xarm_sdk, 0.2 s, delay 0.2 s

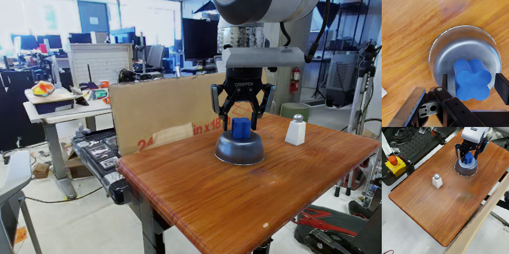R 598 35 67, 1 0 -100, 53 85 0, 64. Camera 265 417 245, 76 -56 -34, -59 -81 0
arm.set_servo_cartesian([598.3, 34.7, 67.1, 179.8, 0.7, 147.8])
arm.set_gripper_position(611)

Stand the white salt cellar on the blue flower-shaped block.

arm.set_servo_cartesian([592.3, 33.3, 85.1, 180.2, 0.1, 147.9])
arm.set_gripper_position(610)
